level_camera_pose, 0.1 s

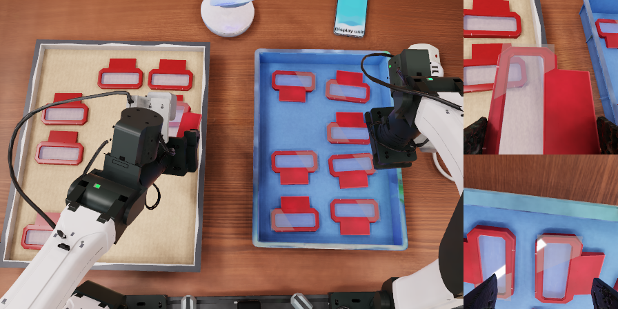R 273 820 269, -3 100 2, 8 2 -100, 64. L -107 742 269, 27 72 64, 96 -20 -18, 70. Camera 888, -1 95 30, 100 1 0
R568705317497600502508502400064 L473685317527572564596480482070

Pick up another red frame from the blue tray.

R570707314498600498506498400063 L460687315502574567598486513055
